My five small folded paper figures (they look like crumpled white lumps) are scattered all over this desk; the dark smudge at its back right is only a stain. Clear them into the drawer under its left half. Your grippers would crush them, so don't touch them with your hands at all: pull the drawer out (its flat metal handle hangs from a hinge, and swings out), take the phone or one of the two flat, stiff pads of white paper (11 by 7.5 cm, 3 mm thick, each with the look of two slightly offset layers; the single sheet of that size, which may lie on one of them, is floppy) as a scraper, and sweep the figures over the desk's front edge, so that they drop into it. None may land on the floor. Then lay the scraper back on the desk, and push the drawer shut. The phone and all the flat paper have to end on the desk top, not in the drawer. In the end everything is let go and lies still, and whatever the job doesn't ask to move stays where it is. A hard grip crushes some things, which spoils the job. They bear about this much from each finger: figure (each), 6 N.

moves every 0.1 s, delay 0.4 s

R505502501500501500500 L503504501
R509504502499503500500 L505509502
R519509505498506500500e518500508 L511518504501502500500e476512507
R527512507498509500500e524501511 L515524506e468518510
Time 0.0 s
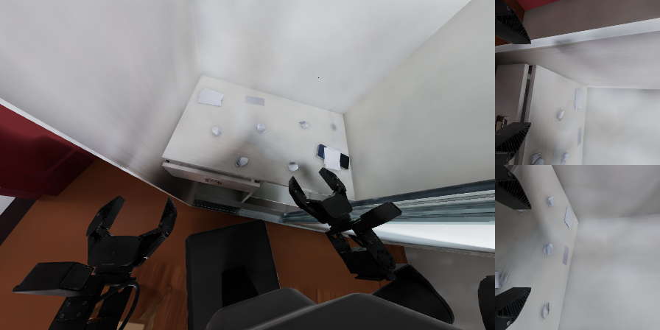C565 R562596291469525592595501532108e600545155 L455602271501529596600498500109e461547133

R527514507497508499500 L520529507500504500500
R528513508497509499500 L520528508500504500500
R531512509498509499500e514505510 L518528508501503500494
R532513508498510500500e521504513 L518528508501503500494e488523515
R528514508497508499500 L518529507501503500493e486522517
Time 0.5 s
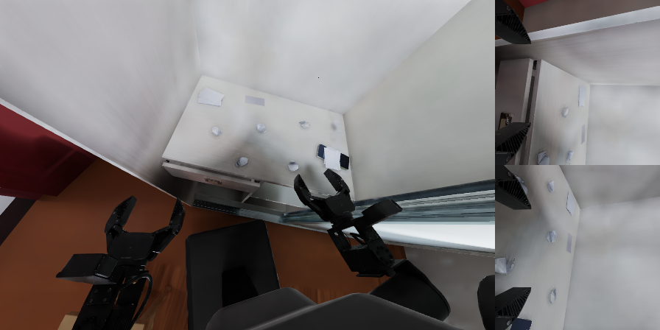C565 R569599293477526594597502523108e605546157 L458608272502529596600499499109e455551135

R528513508497509500500 L519528508501503500500
R530513509497510500500 L519529508500503500500
R532513509497510499500e513508512 L518528508e497521518
R532512509498510499495e517507514 L518527508501503500500e495521519
R528513509498508499495 L520528508501504500500
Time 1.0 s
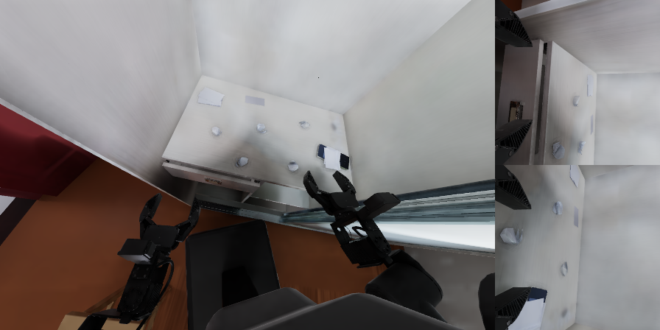C565 R586606297494532594600502505108e610549162 L468624275508528596600499492102e451563142

R529513508498509500495 L518529508501503500495
R531512509498509500500 L518528508501502500495
R529512508498509500500e507510512 L516526507501502501494e497518521
R525510507498508499500e509508512 L514522506501502500500e493515520
R518507507498505499500 L512518505500503500500
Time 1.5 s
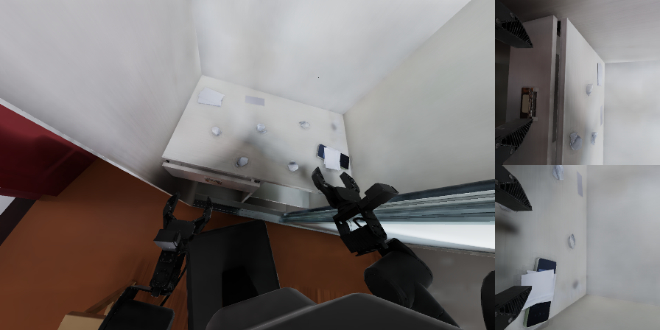C565 R602613301511537592599502487104e613553166 L477638279512527595599499488101e452573151

R510504504499503500500 L507510504
R509503503500503500500 L506507503
R510504502499503500500 L507508503e495507511
R510504502499503500500e506502506 L506509503501501500500e492507512
R508503503499503500500e506501506 L505507503
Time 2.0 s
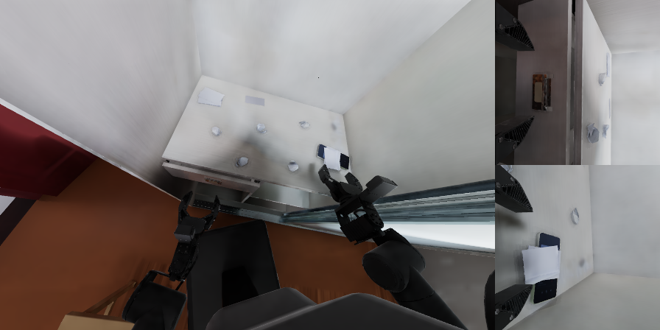C565 R613619303523541588597501475102e614558170 L484649281515527595599499485095e452580159

R506504503 L504507502
R506503502500502500500 L505506502
R507503502 L505506502500501500500
R506502502500502500500 L504505502e493504508
R504502501 L502503501e492502506
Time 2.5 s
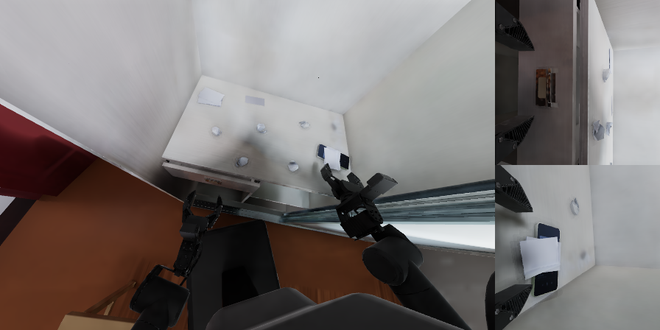C565 R618620305527542587595500470102e615559172 L487653282516526595599500483095e451583163

R502501500
hold
hold
hold
R502503502 L500501503
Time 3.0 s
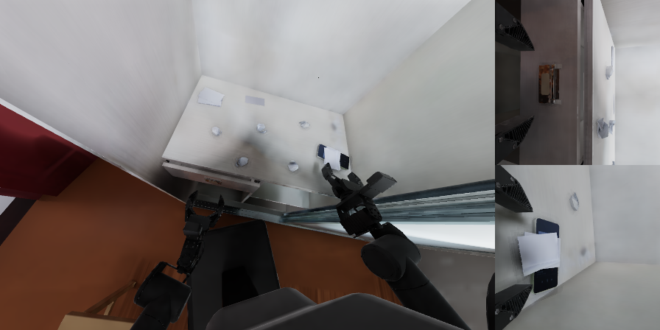C565 R620621306529542586595500468102e615561173 L488655283517526595598500483095e450585166

R503505505 L501502506
R506510511500502500500 L503504513
R508515516500503500500 L505506518
R508517518 L505505521e499509519
R507516518500502500500 L505505520e497509520
R505512515500501500495 L505503516
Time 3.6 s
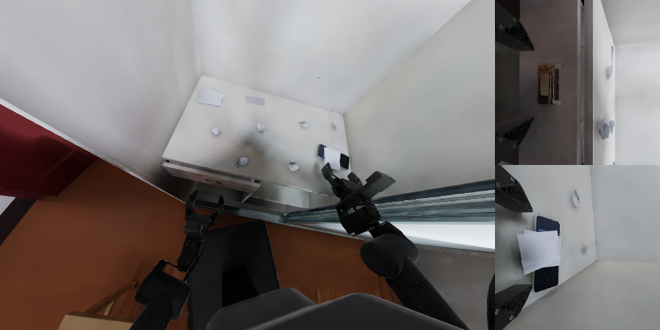C565 R622623307530542585594500466102e615562174 L488656284517526595598500483095e450585168

R503508512500500500495 L503502512
R502506508500500500495 L502501508
R500504505 L502501505
R499502503500499500488 L501501502500500500487
R499501501500499500489 L501501501500500500487e495500504
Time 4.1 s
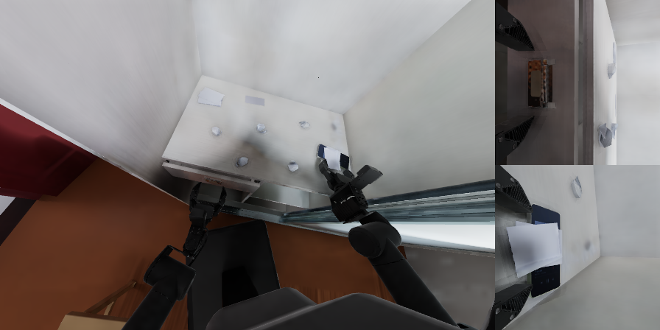C565 R625630313534542584593500463102e614570181 L490658292517526595598500483095e451589175

R499500501500500500491 L501500501500500500489e495500503
L502499501500501500495
L501500500
hold
hold
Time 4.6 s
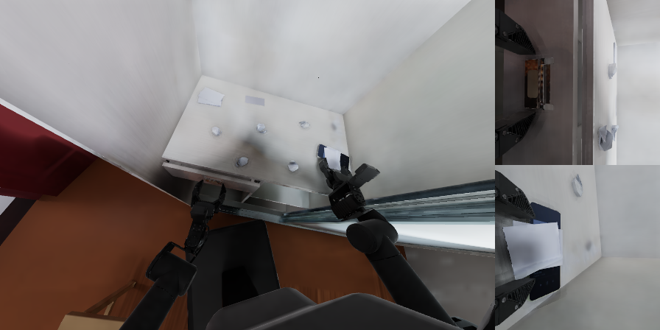C565 R626632315533542584593500463088e614571183 L490659295516526595599500483084e451590177

R500500500500500500460 L500499500500500500460
R500500500500500500460 L500499500500500500460
R500500500500500500460 L499499500500500500460
R500500500500500500460 L500499499500500500460
R500500500500500500460 L500499499500500500460
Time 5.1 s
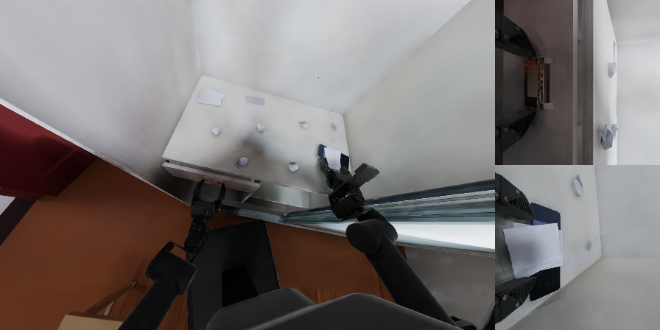C565 R626632316534542584593500463086e614571183 L491659295517526595598500482082e450590177

R500500500500500500460 L500499500500500500460
R500495499
R500490498
R500490499
R500492499
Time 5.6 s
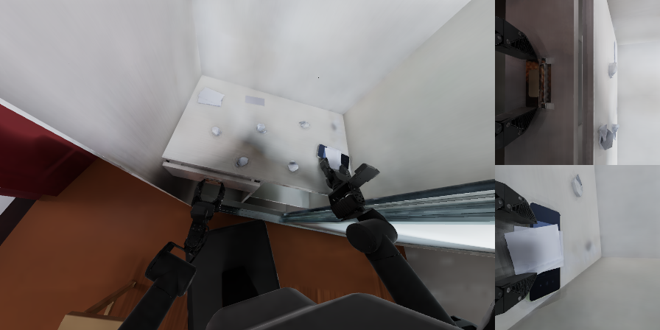C565 R626632316534542584593500463075e614571183 L491659294517526595598500483074e450590177

R500493499
R500492498 Le493500504
R500492498 Le492500505
R500492498
R501494499
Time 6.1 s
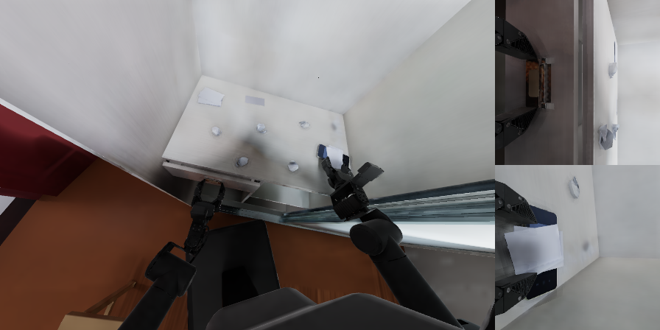C565 R625629315533543584593500463075e615570182 L491659294517527595598500483074e450590177

R501497500
hold
hold
hold
hold
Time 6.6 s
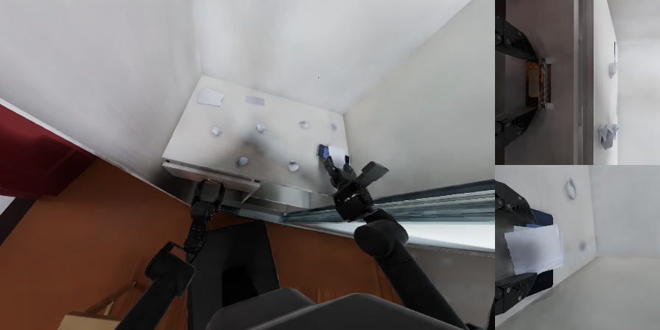C565 R625625314533542584593500463075e616568181 L491659294517527595598500483074e448589177

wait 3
R495498500500498501490 L499500499
R489495499500497502490 L499500498
R479491498499495504490 L499500495
R471488498498493505490 L498500491
R466489499499492506490 L497500487
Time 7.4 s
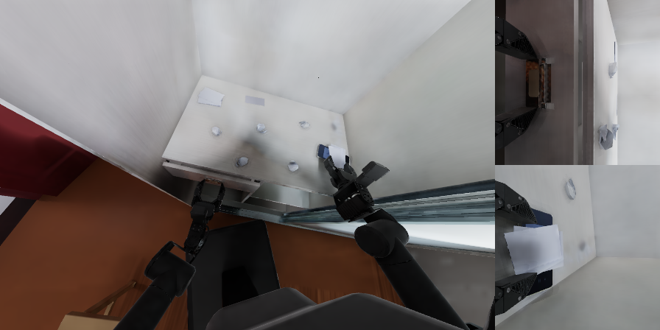C565 R625625315533542584593500463075e616568181 L491659294517527595598500483074e448589177

R464492498499491507490 L497500485
R463497497498491507490 L497500484
R464498497498491507490 L497500483
R463499497498491507490 L497500482
R463500497498491507490 L497500482
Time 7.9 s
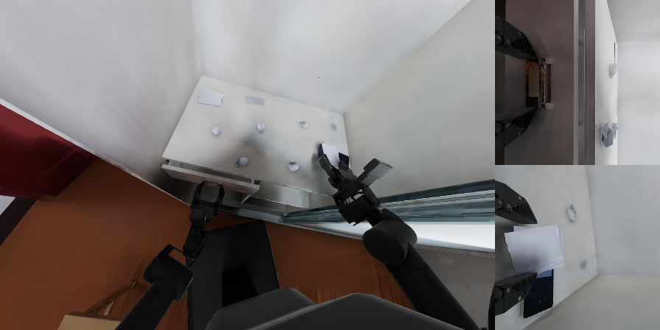C565 R613621314520546586596508473075e618564180 L490659291517526595598500483074e447589176

R462500497499491507490 L497500483
R463499497499491507490 L497500483
R463499497498491507490 L497500482
R463498498498491507490 L497500482
R462498499499491507490 L497499482
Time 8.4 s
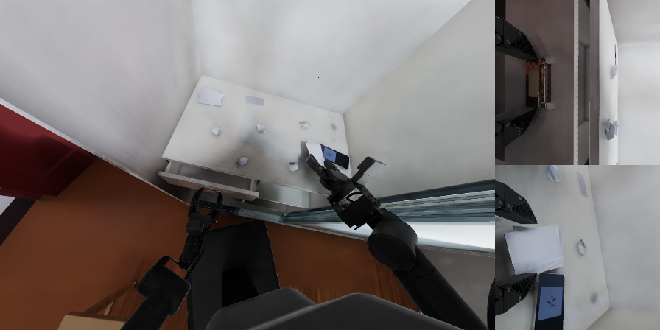C565 R594620313501550586597519488075e621562180 L489659284517526595598500483074e446586172

R462498499499491507490 L497499482
R462498498499491508490 L497500482
R463498498499491508490 L497500482
R463499498498491507490 L497499482
R463499498498491507490 L497499482
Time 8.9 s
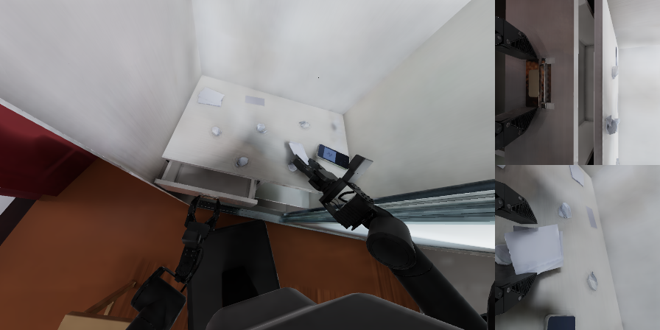C565 R576620311481552583595531502075e623563183 L487659276517527595598500483074e444584168

R463498498499491507490e497511511 L497499484
R464499498499491507490 L497499486
R467499499499492507490 L498499489
R472500500499494505490 L499499492
R478500499499495504490 L499499494
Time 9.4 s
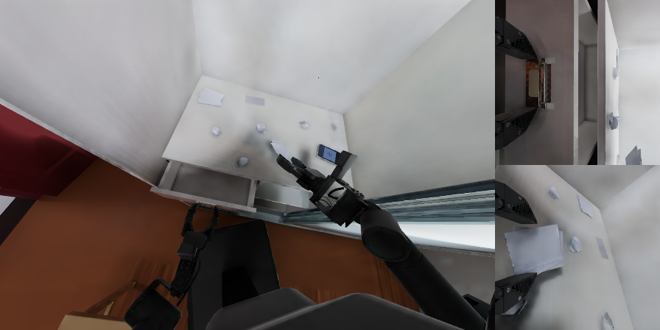C565 R559619310463551578589543515075e624566188 L486659269517527595598500483074e443582165

R487500500499497503490 L499499496
R490500500499497502490 L499499497
R489500500500497502490 L499499497
R488500500500497502490 L499499497
R490501499
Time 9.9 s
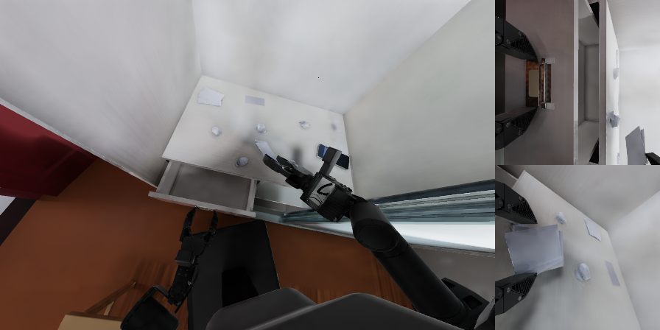C565 R543618309448548571582552525075e622571193 L485659265517527595598500483074e443581163

R492500500500498502490
R492501500
R493501500499498502490 L500499500
R492500499 L500500500
R496500501
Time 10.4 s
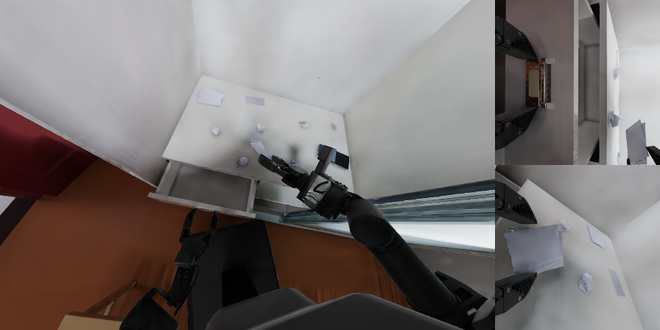C565 R538618309443546568579555528075e622572196 L485659264517527595598500483074e443580163

R498501500
hold
hold
R497505498
R494509495
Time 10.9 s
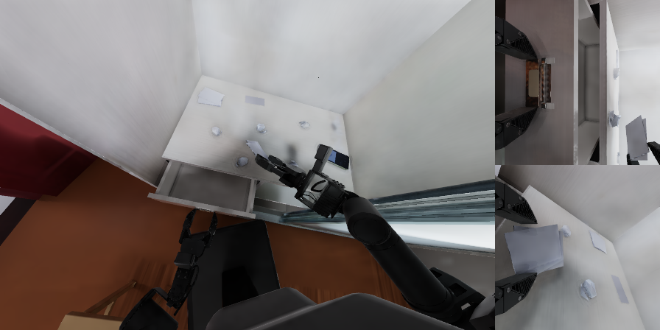C565 R535618308441546566577557530075e621573197 L485659263517527595598500483074e443580163

R487516489500502501490
R482521485500503501490
R475520479498502501490
R473514479498502501490
R471507478499499501490
R469504476499495501490
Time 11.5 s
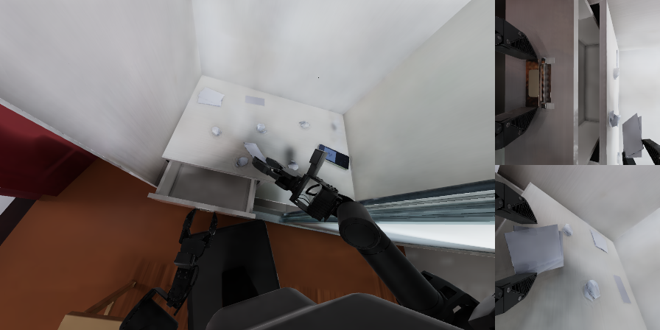C565 R532622306442545568578556529075e618575195 L485659263517527595598500483074e443580163

R471501477500492501490
R471500476500490501490
R472500474500489500490
R472500473500488500490
R478495478500490500490
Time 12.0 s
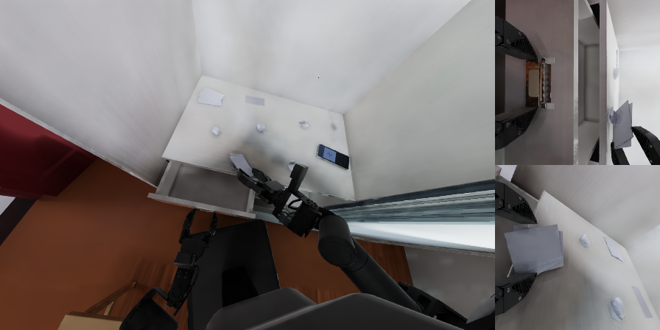C565 R519627296440545566577557530075e612577190 L485659263517527595598500483074e443580163

R484490483500492500490
R496479500500497500490
R507474513500502500490
R517479525502505500490
R520490528501506500490
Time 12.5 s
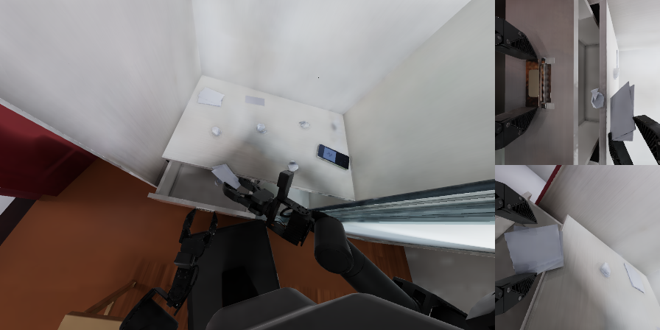C565 R507627285430546555571557542075e613578192 L485659263517527595598500483074e443580163

R522497530501507500490
R522498531501507500490
R522500530500507500490
R522500531500507500490e493507504
R522500531500507500490e492507505
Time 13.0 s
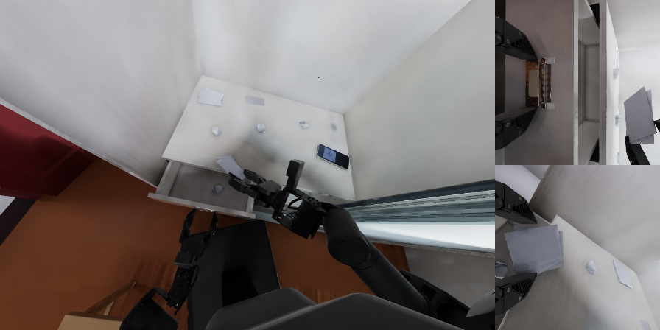C565 R511619290432546557572557540075e615578194 L485659263517527595598500483074e443580163

R522499531501507500490
R523499531501507499490
R522500531500507500490
R522499531500507500490
R522500531500507500490
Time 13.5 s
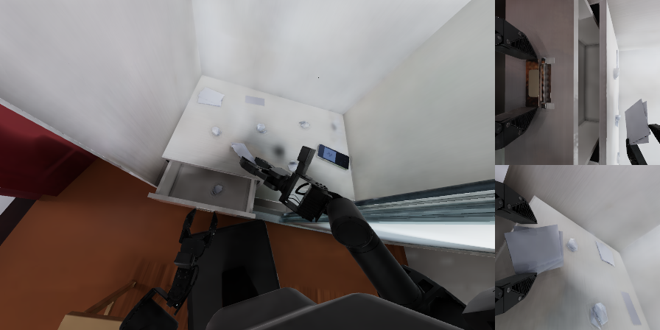C565 R522618306439545565576557531075e612580197 L485659263517527595598500483074e443580163

R522499531501507500490
R522500531501507500490
R522499531500508500490
R522499531500508500490
R521498531501507500490
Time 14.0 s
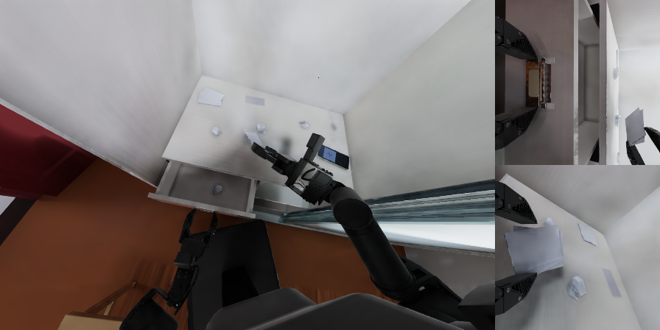C565 R533618321448546572579557521075e611583203 L485659263517527595598500483074e443580163

R522499530500507500490
R514499519500504500490
R512499517501503500490
R512500518500504500490
R513499519500505501490
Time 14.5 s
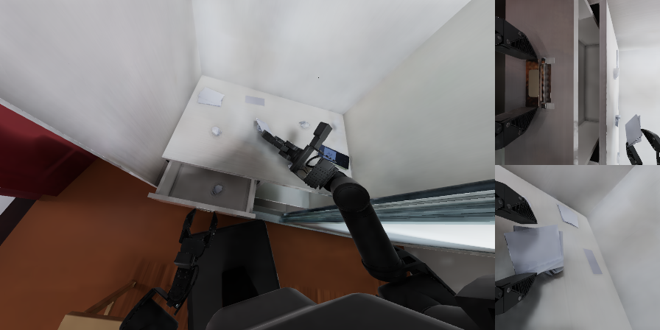C565 R544618336458546578582557511075e608586209 L485659263517527595598500483074e443580163

R507498511
R507500509
R507500510500502500490
R507500510
R505499508500502500490
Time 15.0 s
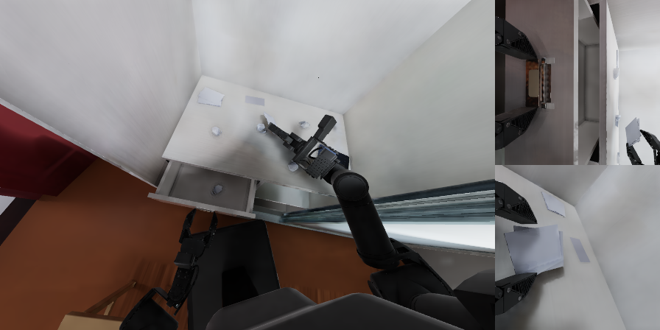C565 R550618344463546581582557506075e607587214 L485659263517527595598500483074e443580163

R505500507
R505500507500502500490
R505500507
R504499507
R503500505
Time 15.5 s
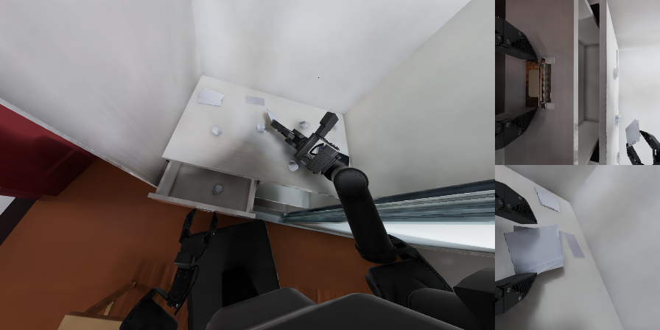C565 R553618348465546582582557503075e606588216 L485659263517527595598500483074e443580163

R501500502
hold
hold
hold
R497504499501501500490
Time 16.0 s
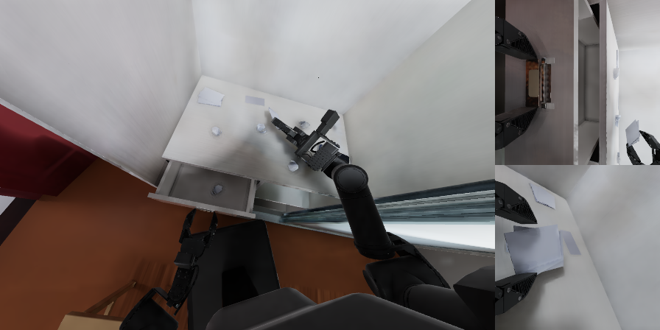C565 R555618350466546582582557502075e606588218 L485659263517527595598500483074e443580163

R493507497
R482517491
R477523489
R470521485
R468516484e492503495
R466508483499498501490e497501498
R465505482499496500490
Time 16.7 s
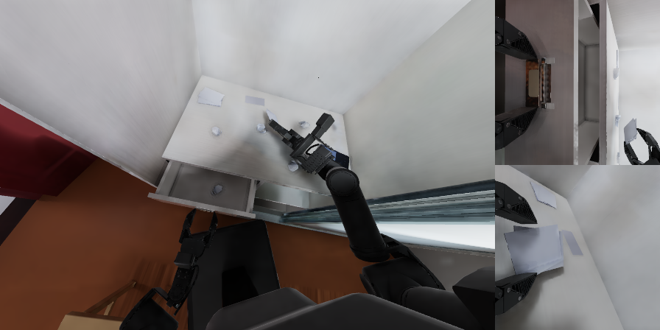C565 R552622349468545583583556502075e603589217 L485659263517527595598500483074e443580163

R466500482500494500490
R465499481500492501490
R467500480500492501490e506498502
R468500479500492500490e507498503
R468500478500491499490
